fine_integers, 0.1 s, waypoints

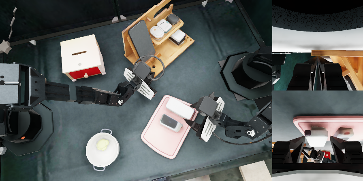R -105 -170 41, 49 52 -70, -72 69 1, 55. L 90 -80 23, 48 -77 -42, 85 53 -1, 0. Camera -181 22 665, 32 -3 -95, -22 -97 -5
-10456,-16960,4074,-9281,21960,4020,5482,8967,-8040,2282,9927,18062,-6496,0

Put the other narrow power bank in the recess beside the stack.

-10456,-16960,4074,-9229,21969,4018,5331,9186,-7064,-118,10236,18543,-6035,0
